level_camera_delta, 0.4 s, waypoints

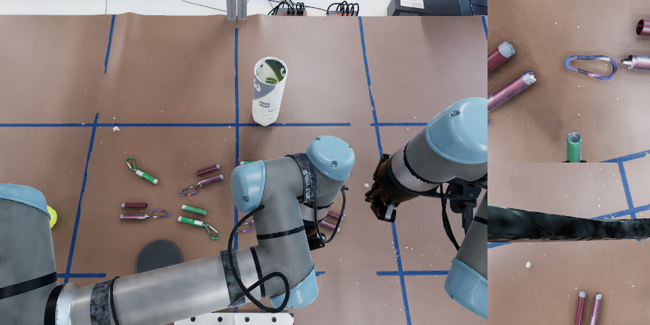R 267 626 161, 0 100 0, -23 0 -97, 7. L 105 747 70, -11 92 -38, 95 -1 -30, 11. Camera 795, 1 94 35, 100 -1 0

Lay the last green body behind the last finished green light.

R453503545500481500493 L461495540533541483489
